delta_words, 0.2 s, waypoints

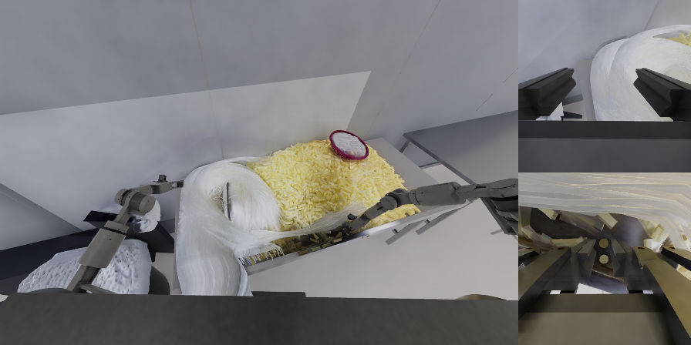R 491 957 433, -9 99 12, 80 0 60, 20. L -456 732 595, 2 68 74, 100 -1 -1, 74. Base. Camera 990, 0 74 67, 100 0 0

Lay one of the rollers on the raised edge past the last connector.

R right 1 ccw 3 L right 0
